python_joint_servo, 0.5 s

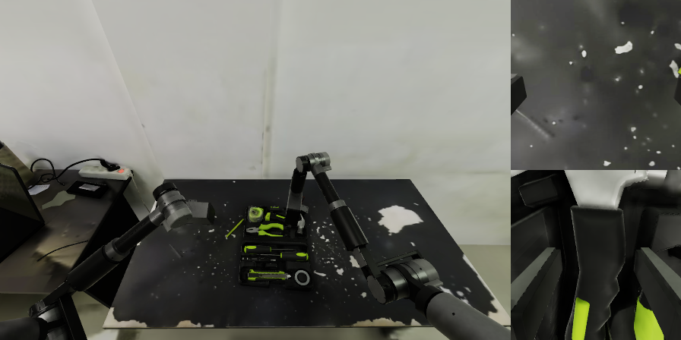R joints 141 -100 -102 -50 4 102 119, 637 -144 39, 0 0 -100, -98 22 0, 38. L joints -110 -86 143 -110 -3 106 -52, 571 197 118, 34 -1 -94, -4 -100 -1, 78. Torso joints 568. Base. Camera 143 -1 774, 73 -1 -69, 0 -100 1
right.servo_j([2.470, -1.738, -1.786, -0.869, 0.069, 1.774, 2.072])
right.gripper.move(0.038)
left.servo_j([-1.924, -1.494, 2.499, -1.919, -0.055, 1.854, -0.910])
left.gripper.move(0.078)
torso.move(0.568)
base.move(0.000, 0.000, 0.000)

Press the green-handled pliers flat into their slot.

right.servo_j([2.478, -1.733, -1.795, -0.893, 0.077, 1.805, 2.075])
right.gripper.move(0.037)
